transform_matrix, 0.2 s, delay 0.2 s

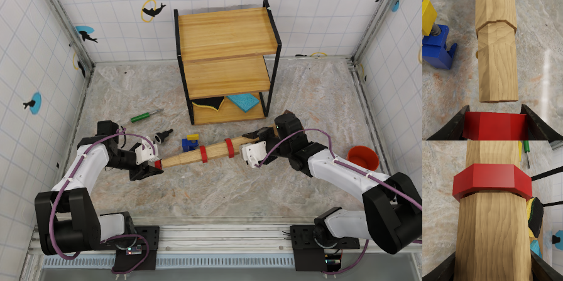R 273 -79 123, 43 69 -59, 68 18 71, 54. L 208 206 107, 15 -70 -70, -98 -21 1, 43. Camera -179 5 951, 49 3 -87, 0 -100 -4
right matrix: -0.592 0.681 0.430 0.273 0.705 0.181 0.686 -0.079 0.390 0.709 -0.588 0.123; gripper: 0.054
left matrix: 0.155 -0.977 0.147 0.208 -0.682 -0.213 -0.699 0.206 0.715 0.008 -0.699 0.107; gripper: 0.043

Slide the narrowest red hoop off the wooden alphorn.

right matrix: -0.595 0.681 0.426 0.273 0.699 0.177 0.693 -0.078 0.396 0.710 -0.582 0.124; gripper: 0.041
left matrix: 0.132 -0.982 0.135 0.200 -0.676 -0.189 -0.712 0.225 0.725 0.003 -0.689 0.114; gripper: 0.033
